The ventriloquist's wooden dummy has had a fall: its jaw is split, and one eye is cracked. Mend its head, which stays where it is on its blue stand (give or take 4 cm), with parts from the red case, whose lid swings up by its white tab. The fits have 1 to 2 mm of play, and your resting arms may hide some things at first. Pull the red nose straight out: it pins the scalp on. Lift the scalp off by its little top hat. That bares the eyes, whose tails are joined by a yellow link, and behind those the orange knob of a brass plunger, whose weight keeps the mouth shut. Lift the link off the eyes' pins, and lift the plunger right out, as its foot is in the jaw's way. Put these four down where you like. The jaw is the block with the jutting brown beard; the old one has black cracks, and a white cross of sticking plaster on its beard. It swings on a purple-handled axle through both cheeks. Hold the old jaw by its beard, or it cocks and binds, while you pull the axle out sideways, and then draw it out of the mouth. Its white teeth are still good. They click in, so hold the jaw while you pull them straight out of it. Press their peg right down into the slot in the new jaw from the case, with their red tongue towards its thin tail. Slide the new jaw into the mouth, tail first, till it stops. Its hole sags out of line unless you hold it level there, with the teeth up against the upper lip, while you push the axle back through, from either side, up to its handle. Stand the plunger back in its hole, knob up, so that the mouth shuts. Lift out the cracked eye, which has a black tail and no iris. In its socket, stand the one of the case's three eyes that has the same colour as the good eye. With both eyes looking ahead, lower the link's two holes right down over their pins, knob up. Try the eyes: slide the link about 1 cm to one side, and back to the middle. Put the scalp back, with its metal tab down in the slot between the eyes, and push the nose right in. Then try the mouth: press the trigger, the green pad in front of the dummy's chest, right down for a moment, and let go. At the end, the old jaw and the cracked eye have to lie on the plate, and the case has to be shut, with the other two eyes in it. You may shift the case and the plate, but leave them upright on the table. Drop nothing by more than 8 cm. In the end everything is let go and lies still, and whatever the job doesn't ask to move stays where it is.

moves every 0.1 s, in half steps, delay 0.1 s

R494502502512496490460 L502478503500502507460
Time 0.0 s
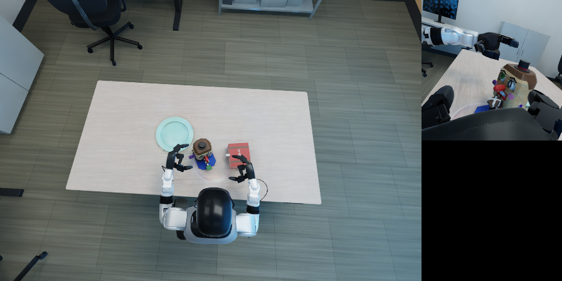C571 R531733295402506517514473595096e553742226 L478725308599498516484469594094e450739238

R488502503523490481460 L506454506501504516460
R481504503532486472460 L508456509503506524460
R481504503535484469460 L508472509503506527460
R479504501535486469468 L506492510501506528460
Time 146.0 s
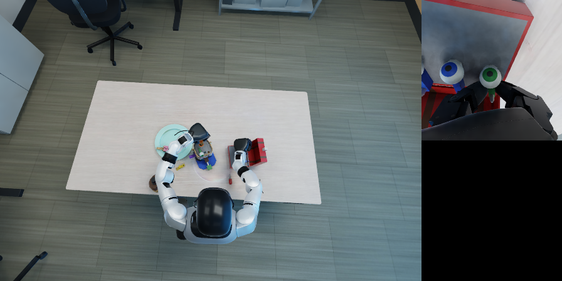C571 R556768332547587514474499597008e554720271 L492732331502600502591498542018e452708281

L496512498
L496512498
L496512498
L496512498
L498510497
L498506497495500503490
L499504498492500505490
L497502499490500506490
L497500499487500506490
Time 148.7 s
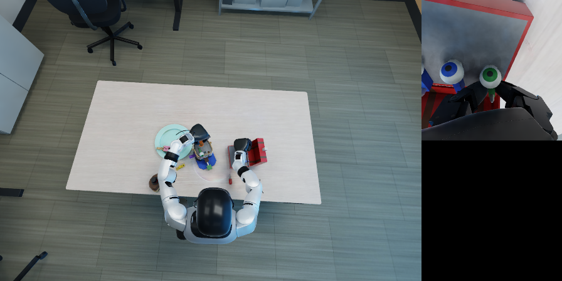C571 R556768332547587514474499597008e554720271 L491738332498600496590503542018e454708282

L500512500
L500514500
L500516500
L500514500
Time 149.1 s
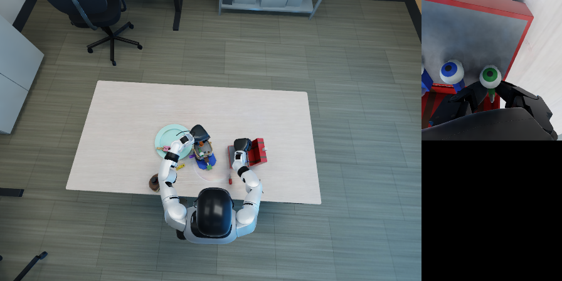C571 R556768332547587514474499597008e554720271 L491741332498600496591503542018e455709282

L500506500
hold
hold
hold
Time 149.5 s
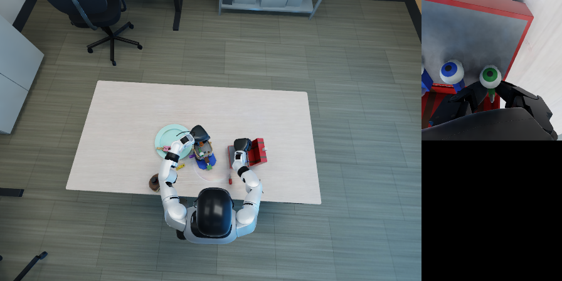C571 R556768332547587514474499597008e554719271 L491742332498600496591503542018e455709282

R500486500 L500502500500500500518
R500474500 L500502500500500500518
R496464500 L500478500500500500514
R497460502 L499456498500500500509
R480434498500482500497 L496434493502498499507
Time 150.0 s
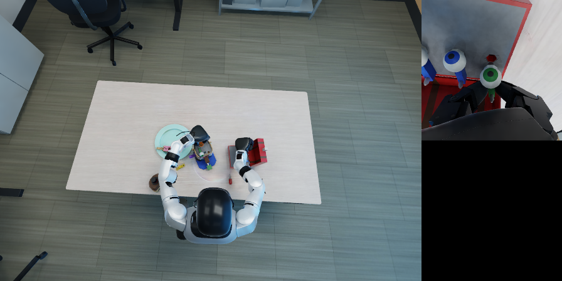C571 R558763332548587513476499597008e557717271 L491741331497600495590505542022e454709282

R468408499498464501497 L491422489502494496506
R462400496498456501497 L480442480502490496506
R448418493497454502497 L472470471502486496505
R451438493497460502497 L472486471502486496505
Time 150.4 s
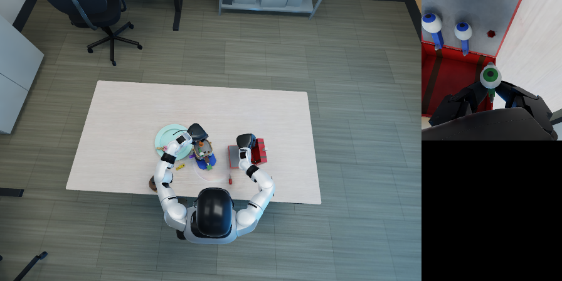C571 R556746333545586522459498591008e566706270 L487732328497600495588506547024e448708279

R451442493497458502497 L468484468504484495505
R446440494497454502497 L460484464504482495505
R438446492498450501497 L453486459505478497505
R431454492499448503497 L454486458507478496505
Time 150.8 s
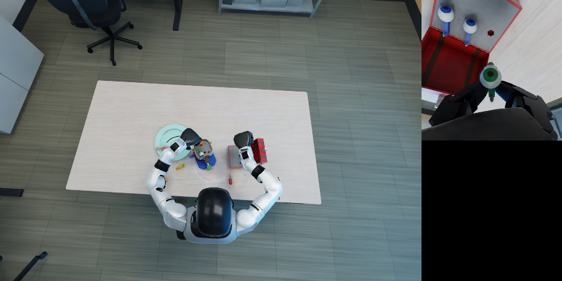C571 R550736332540586531439500579008e570699268 L479732322497600495582505557024e440711271

R425466491499448503497 L453490459507478496505
R424472492500448504497 L454496461508478497505
R423482490500448504497 L456504464508476497505
R424488492500448504497 L458514467508476497505
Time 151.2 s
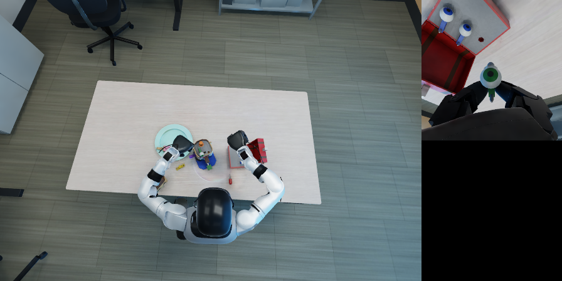C571 R539732330529587540419500558008e570695268 L471734314499600495574504567024e432712261

R419490492499448503497 L460524474511476498500
R422492493499450503497 L463534479509478499500
R423494490499450503497e477506519 L467542485510480501500
R424496489499452503497e475508521 L470548490508480502500
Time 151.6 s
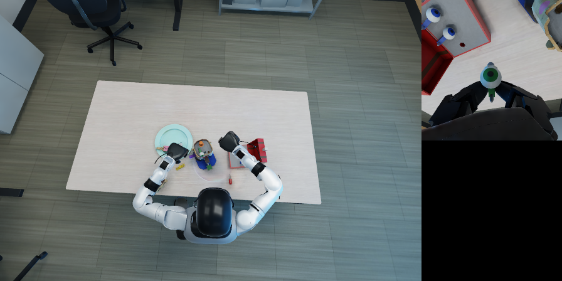C571 R527732329516587546405501532008e567695270 L465742308501600496565502576025e429715252

R423492490502450503497 L477554493508482502500
R425490491499452503497 L481560496507484503500
R425490491499452503497 L482566495505486504500
R427492490499452503497 L481570496503484505500
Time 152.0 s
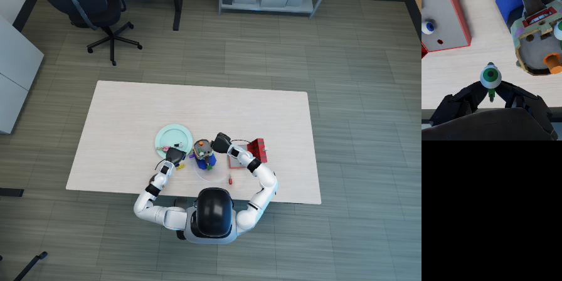C571 R514731327502587549400500505008e562695274 L462751307502600500557499582025e430719247

R430500487499452503497 L481572493500484504500
R436502489499456503497 L481566493500486504500
R455502493497468502497 L483548492500490504500
R471510495497478502497 L486536492500494504500
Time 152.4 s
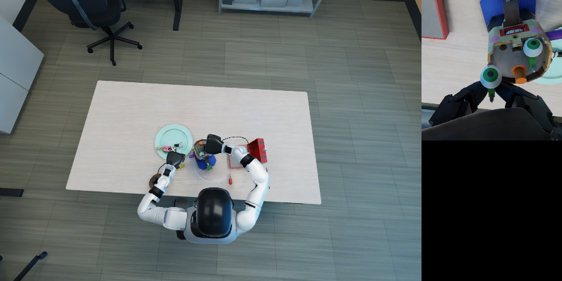C571 R504732326490587548402500479008e555695278 L461762306502600501551498586025e432723245

R482518497498484504497 L488530493500494504500
R481520496499486503497 L490528495499496503500
R482520495499488503497 L490524495499496503500
R482516495498490504497 L491520494
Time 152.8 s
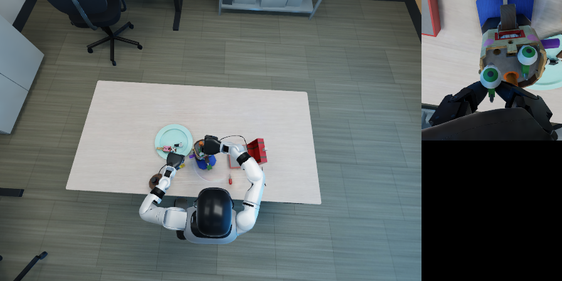C571 R502736326487587547404501472008e550696279 L460766306502600501548498587025e433725245

R483514496498492504497 L493518493499498503500
R485512495497492502497 L493516493
R485512495497492502497 L493516493499496503500
R485512495497492502497 L493516493
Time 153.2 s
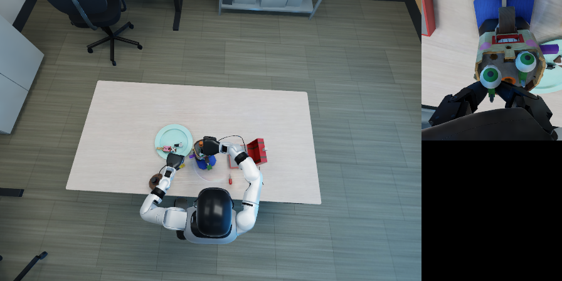C571 R500739326485587547405501467008e548698280 L460768306502600502548498588025e433725245

R488508496498496504497 L493514493
R492502495 L493510493
R492498495 L494506494
R493494497 L494506494
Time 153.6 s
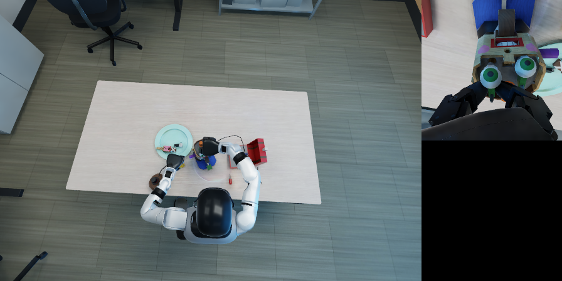C571 R500740326484587546406501467008e547699280 L459769306502600502547497588025e434726244

R491496496 L494506494
R491496496 L496504493
R492496495 L497502495
R492496495
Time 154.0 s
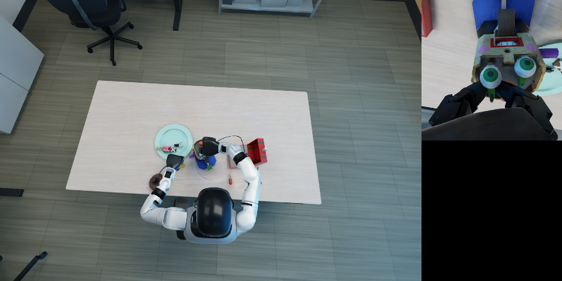C571 R500740325484587546406500466008e547699280 L459769305501600501546499589025e434726244

R493496497
hold
hold
hold
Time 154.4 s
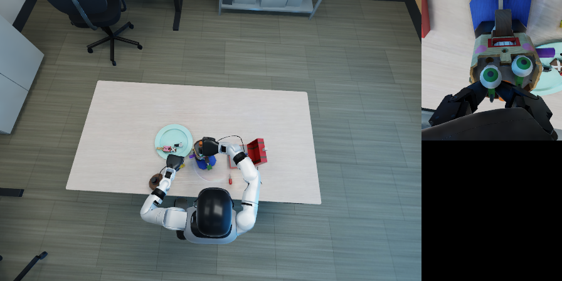C571 R499740325483587545406499466008e547699280 L459769305501600501547498588025e434726244

hold
R500500500
R500504500
R500508500
R501512502
R501516502
R505518504
R508518505
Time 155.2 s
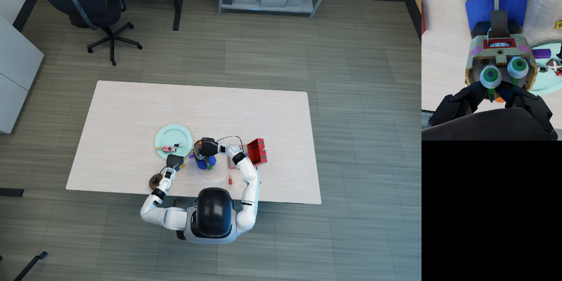C571 R498741325481587545406497465008e546700280 L459769305501600501547499588025e434726244

R507518503
R508518502
R510518501
R509516499
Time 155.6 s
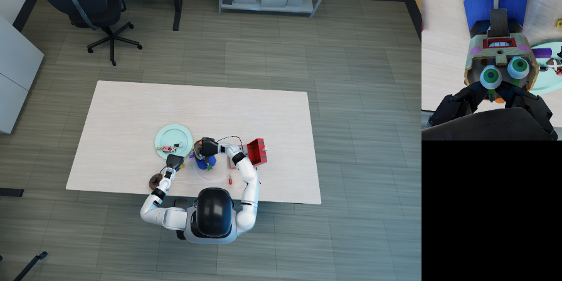C571 R498741325480587546406496465008e546700280 L459769305501600501547498588025e434726244

R509516499
R509516499
R509516499
R509514499
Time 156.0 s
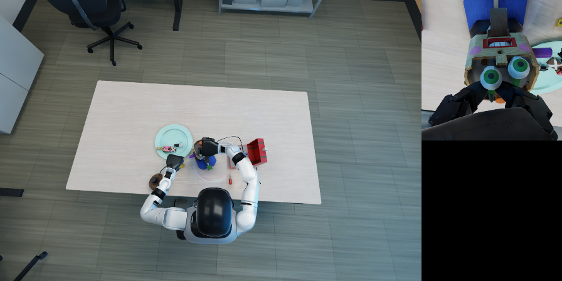C571 R498742325480586546406497466008e546700280 L459769305501600501547498588025e434726244

R508512497
R508510497
R505508497
R503506498
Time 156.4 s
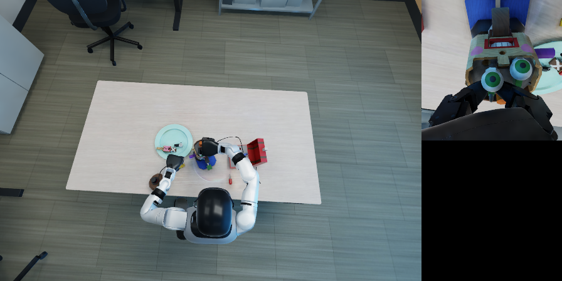C571 R498742326481586547406498466008e545701280 L459769305501600501547498588025e434726244

R503504498
R502504496
R501502497
hold
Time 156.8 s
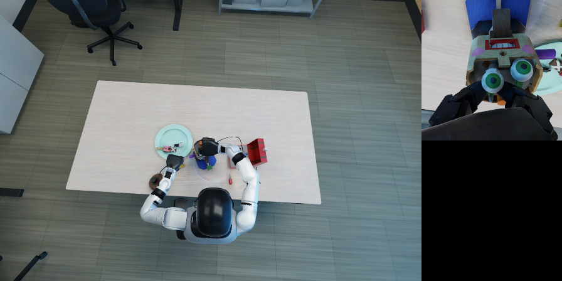C571 R499743326481587546406498466008e546701280 L459769305501600501547498588025e434726244

R503496501
R502490499
R502488499508496502497
R501484502520494506497
R493480504534492512497
R493478507539492513497
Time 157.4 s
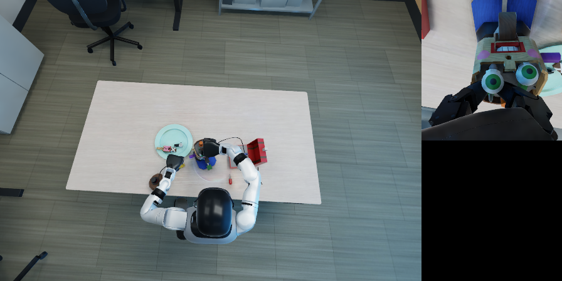C571 R500743325480584551407500464008e549701280 L459769305501600501547498588025e434726244

R493484507527494509497
R492490505515496505497
R493494507505498504497
R492498505
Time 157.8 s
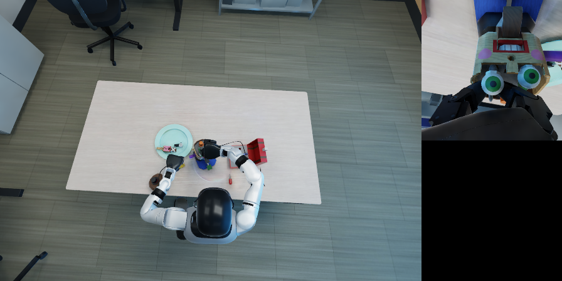C571 R500743325478578559408503462008e551702279 L459769305501600501547498588025e434726244

R490500504
R492500503499500503497
R492498503
R493498500
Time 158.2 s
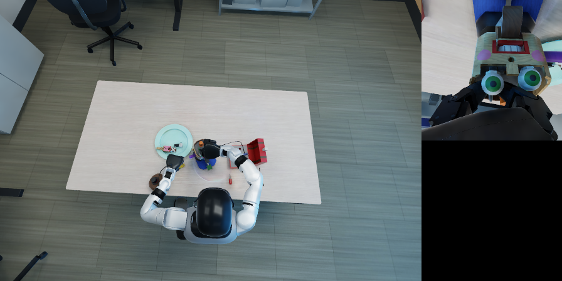C571 R500744326477577559408502461008e550702279 L459769305501600501547498588025e434726244

R493496500
R493496500
R493496500
R493496500
R493496500
R493496500
R492496498
R489494498
R490494499
R493494500
R493494500
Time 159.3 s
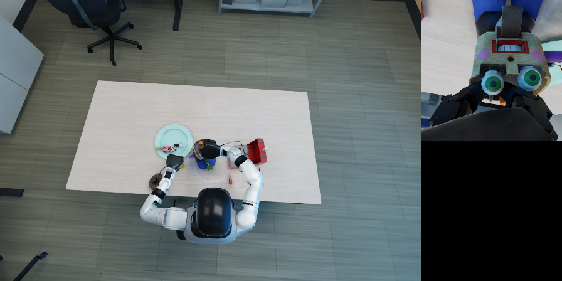C571 R500744326477578559408502461008e550702279 L459769305501600501547498588025e434726244

R492494498
R493494500
R493494500
R493494500
R493494500
R490494499
R487492499
R489492498
R490492499
R490492499
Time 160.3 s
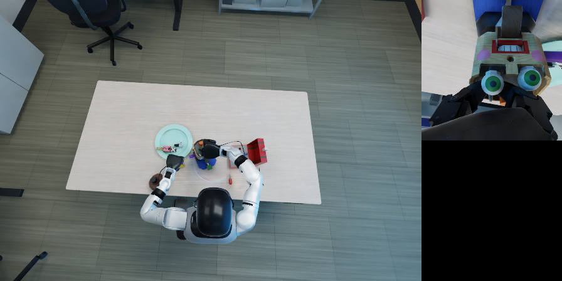C571 R500744326478578559408503462008e550702279 L459769305501600501547498588025e434726244

R490492499
R489492498
R489492498
R490492499
R490492499
R493492500500498504514
R494492502500498504514
R493476500500498504510
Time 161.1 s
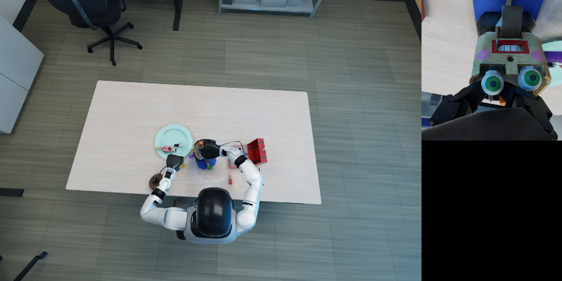C571 R500744326478578559408503462008e550702279 L459769305501600501547498588025e434726244

R493458500500498504506
R494424499500500504505
R495394503503502508505
R513410501497516514505
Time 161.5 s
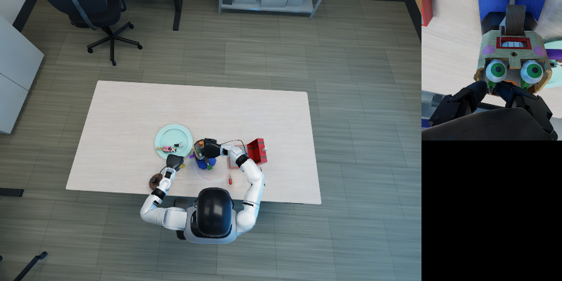C571 R502736326481579558407505463009e553699278 L459769305501600501547498588025e434726244

R531444497490528518505
R546466497486538523505
R544470498488540522505
R543470501488540522505
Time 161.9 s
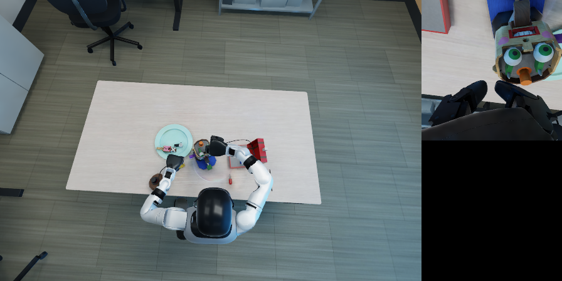C571 R510733325488583555402499480009e560696275 L459769305501600501547498588025e434726244

R544470503490540521505
R547470503490540521505
R550470504490542521505
R551470506490542521505
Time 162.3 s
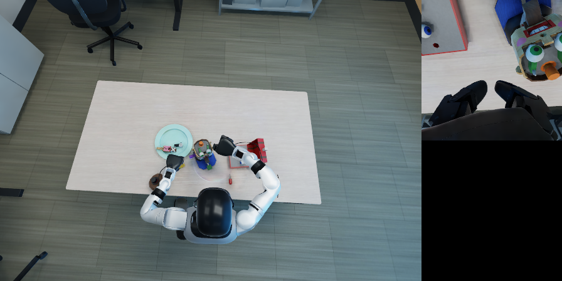C571 R523733324496588547401491509009e569696269 L459769305501600501547498588025e434726244

R551472506491542523505
R554472506491542520505
R554472506491544520505
R554472506490544518505e522504472
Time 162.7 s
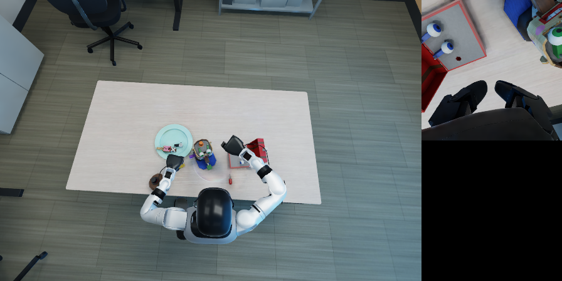C571 R534732324501592539407486535009e574696264 L459769305501600501547498588025e434726244

R554474506491544520505e521504473
R556470510493544519505
R559468510495544518505
R560474509492544517505
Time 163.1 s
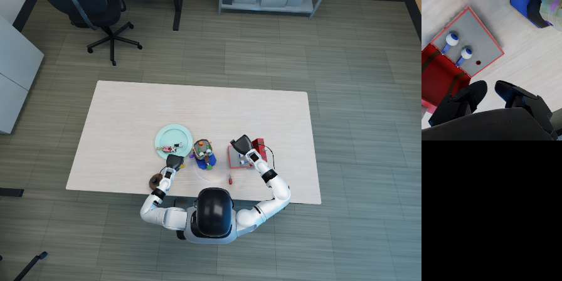C571 R545732323503596529421485559009e577696259 L459769305501600501547498588025e434726244

R561476506492544517505
R562476508492544517505
R564478507491546515505
R564480507491546515505
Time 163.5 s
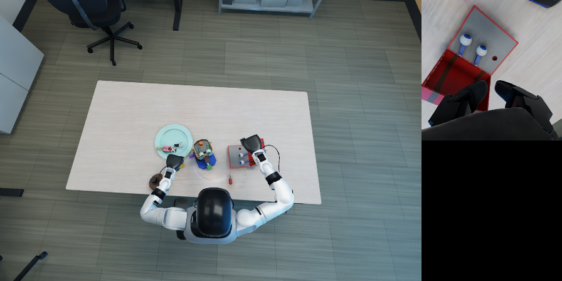C571 R555732322502598518439487578009e579695256 L459769305501600501547498588025e434726244

R569480508491546515505
R571480507491546515505
R571480507491546515505
R571480507490548514505
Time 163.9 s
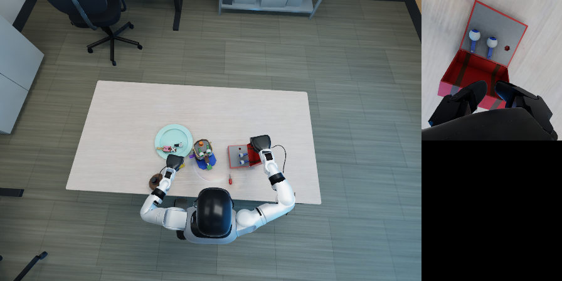C571 R566732321499600508461493592009e580694255 L459769305501600501547498588025e434726244

R565480509491544513505
R549480509496534509505
R531492508501522509505
R521500508503516505505
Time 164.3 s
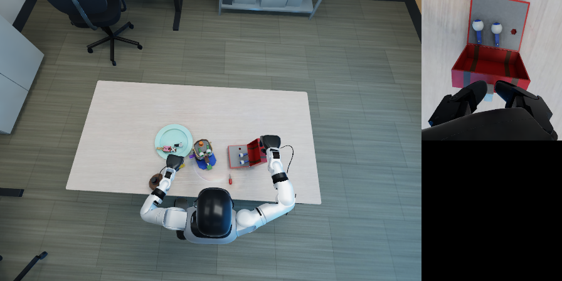C571 R575733321495600500481499598009e579694255 L459769305501600501547498588025e434726244

R518504510503514505505
R514502510505514504505
R515500509505512504505
R514500508504512502505
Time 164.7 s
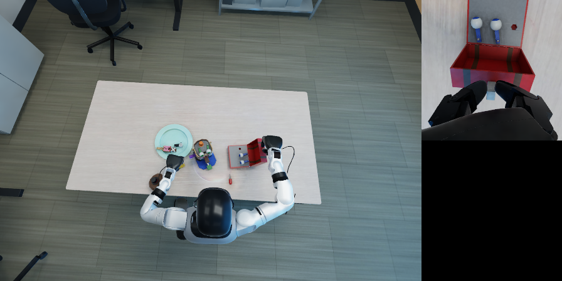C571 R577736321493600498487501599009e579695256 L459769305501600501547498588025e434726244

R513500509504510502505
R513500509504510502505
R513498509506510501505
R508492509507508500505
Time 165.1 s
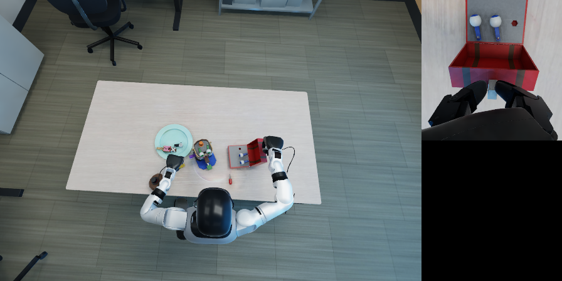C571 R579738321492600497491502600009e579696257 L459769305501600501547498588025e434726244

R505490508507504500505
R503488508507502500505
R503488508506502501505
R503488508506504501505
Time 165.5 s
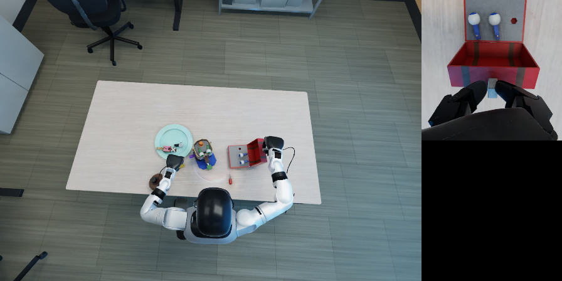C571 R579738321492600497491502600010e579696257 L459769305501600501547498588025e434726244

R503486508506504501505
R501488509506502501505
R500488507506500501505
R500492504504500500505
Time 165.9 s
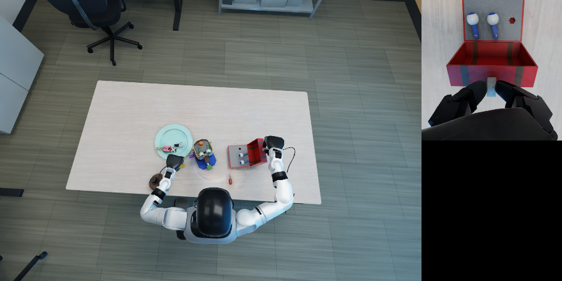C571 R580737321492600499493501600010e579696257 L459769305501600501547498588025e434726244

R501496502503500501505
R500498500500500500505
R500498500500500500505
R500500500500500500505
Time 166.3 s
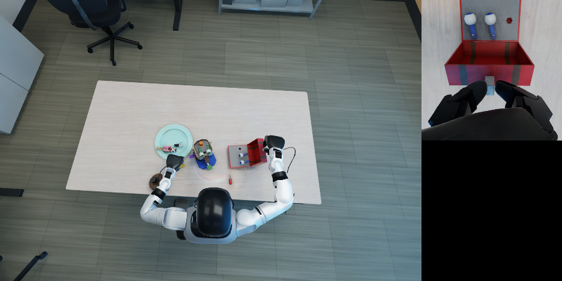C571 R580736322492600500493499600010e579696257 L459769305501600501547498588025e434726244

R499502498500500500505
R502502499500500500505
R502502499500500500525 L498508501498502501500
R502502499500500500525 L497516499498504501500
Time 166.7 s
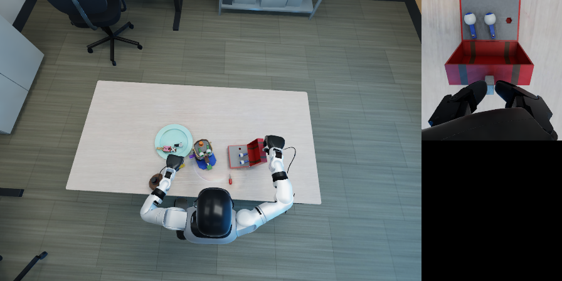C571 R580736322492600500493499600012e579696257 L459769305501600501547499588025e434726244

R499502498500500500521 L497524499
R500500500500500500514 L499526498
R502508499500500500510 L503522501
R500516500500500500508 L503516501
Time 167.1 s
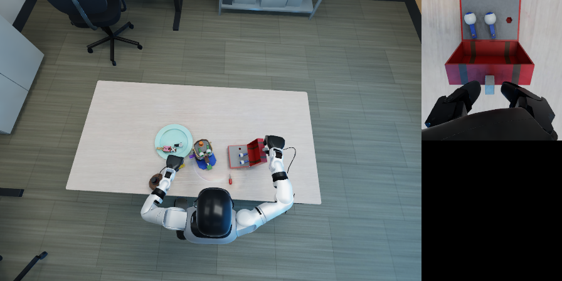C571 R580737322492600500493499600028e579696257 L458773305500600500548499588025e434727244

R498520501500500500507 L503510501
R498518501500500500506 L503508501
R500518500500500500506 L503508501
R500520500500500500506 L504508502
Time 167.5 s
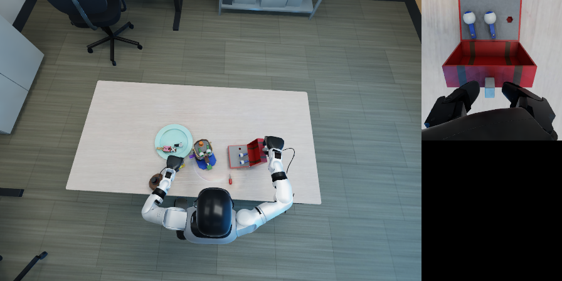C571 R580740322492600501493498600029e579697257 L458774305500600500548500588025e435727244

R500518500498500501505 L502508503
R500512500497500499505 L503504501
R500506500499500498505 L503504501
R499506498499500498505
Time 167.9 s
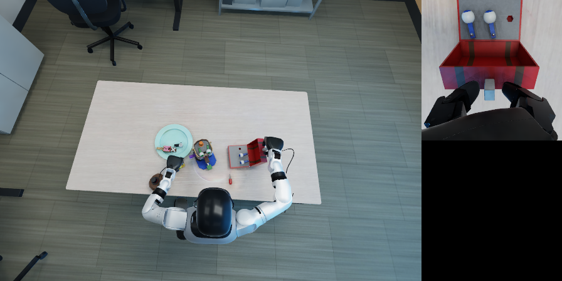C571 R580741322491600501493499600030e578698257 L458775305500600501548500588025e435727245

R499504498500500500505 L503502501
R499504498497500499505
R500502500497500499505
R500502500500500500505
